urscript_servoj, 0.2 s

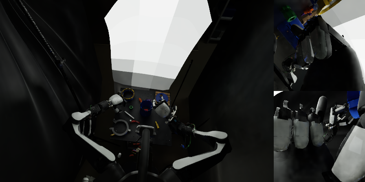R joints -42 -57 54 -10 63 -108, 469 -90 170, 47 52 -71, -25 -70 -67, 63, tips 36 116 70, 40 29 77, 22 74 4, 36 74 -10, 49 73 -28. L joints 50 -54 81 23 -49 17, 459 186 62, -18 -63 -75, 89 -43 15, 30, tips 25 -98 84, 23 -40 86, 23 -73 23, 40 -70 12, 57 -68 2. Camera -108 38 1168, 56 4 -83, 11 -99 3
servoj([-0.7243, -1.0031, 0.9366, -0.1736, 1.0978, -1.8906]) # right
rq_move(83) # right
set_thumb([0.036, 0.116, 0.070]) # right
set_index([0.040, 0.029, 0.077]) # right
set_middle([0.022, 0.074, 0.004]) # right
set_ring([0.036, 0.074, -0.010]) # right
set_little([0.049, 0.073, -0.028]) # right
servoj([0.8770, -0.9493, 1.4060, 0.4013, -0.8526, 0.2909]) # left
rq_move(172) # left
set_thumb([0.025, -0.098, 0.084]) # left
set_index([0.023, -0.040, 0.086]) # left
set_middle([0.023, -0.073, 0.023]) # left
set_ring([0.040, -0.070, 0.012]) # left
set_little([0.057, -0.068, 0.002]) # left

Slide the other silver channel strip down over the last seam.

servoj([-0.7617, -1.0217, 0.9008, -0.0633, 1.1475, -1.9460]) # right
rq_move(65) # right
servoj([0.9553, -1.0128, 1.4126, 0.2869, -0.8977, 0.3986]) # left
rq_move(182) # left
